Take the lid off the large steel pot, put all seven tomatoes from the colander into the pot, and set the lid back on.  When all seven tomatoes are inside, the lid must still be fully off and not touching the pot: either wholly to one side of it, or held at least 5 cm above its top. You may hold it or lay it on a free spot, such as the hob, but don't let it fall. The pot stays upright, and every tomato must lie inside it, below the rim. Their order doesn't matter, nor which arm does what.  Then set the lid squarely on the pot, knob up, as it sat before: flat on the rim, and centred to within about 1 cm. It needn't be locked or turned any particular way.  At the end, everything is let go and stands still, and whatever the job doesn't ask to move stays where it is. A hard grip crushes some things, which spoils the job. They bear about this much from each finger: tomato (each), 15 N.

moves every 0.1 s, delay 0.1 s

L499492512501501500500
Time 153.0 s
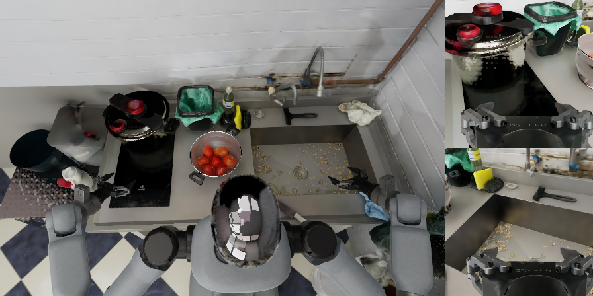C561 R618750361464560572591504542102e624711220 L394747356530558576593500464102e398715215

L499483525501502499500
L497474538502503499500e465480530
L495470544503503499500e463473535
L494470546503503500500
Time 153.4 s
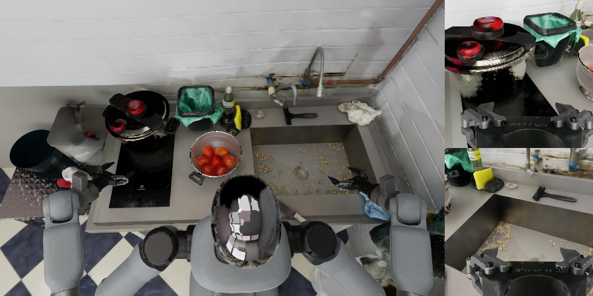C561 R618750361464560572591504542102e624711220 L394739368534556576592499460102e389712224

L493469546503503499500
L494468547503503499500e472478545
L493467547503503499500e475474545
L493473541502503499500
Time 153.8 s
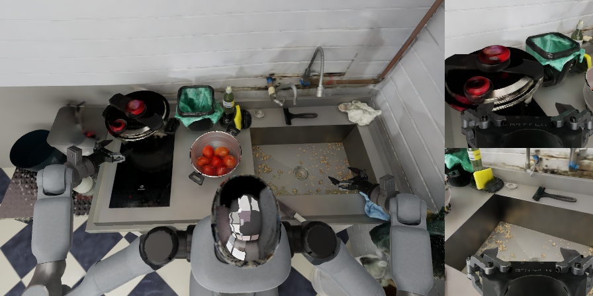C561 R618750361464560572591504542102e624711220 L394726387539552576589500455102e376704242

L493476536502502499500
L495487520
L497495506
L497499500
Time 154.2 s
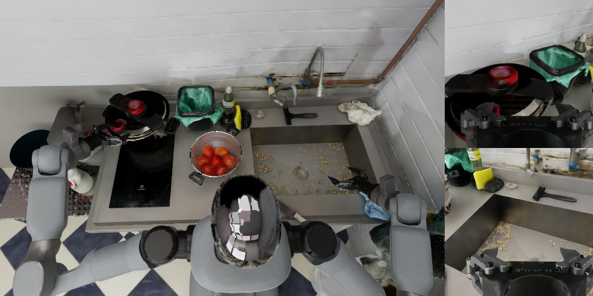C561 R618750361464560572591504542102e624711220 L392719399541550576588500452102e371700254

hold
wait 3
L497501516e496496515
L493506553e489489549
L495513582e488486576
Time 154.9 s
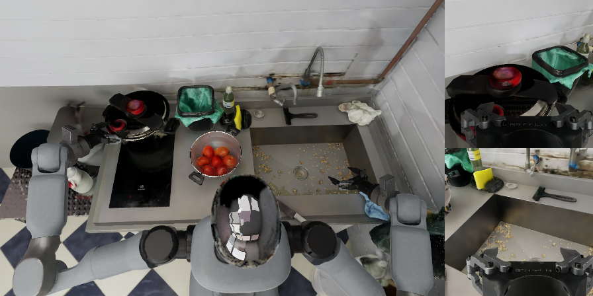C561 R618750361464560572591504542102e624711220 L391719405541550576588500453102e370699259

L497516569e494491565
L495511531e499497528
L494504506
L498501501
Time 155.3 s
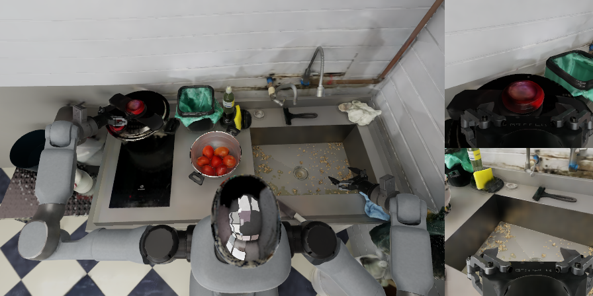C561 R618750361464560572591504542102e624711220 L390723426541550576588500452102e367696279

hold
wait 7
L502502503
L504503506
L506505508
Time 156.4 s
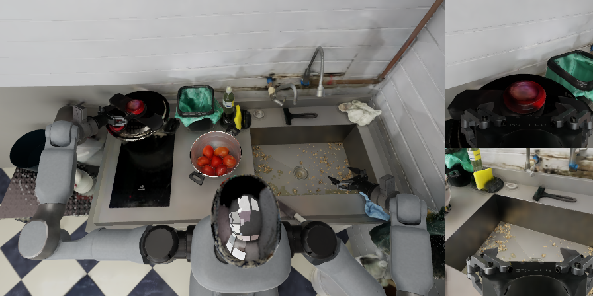C561 R618750361464560572591504542102e624711220 L390723427541550576588500453102e367696280

L505506509
L505507509
L505506509
L505506509
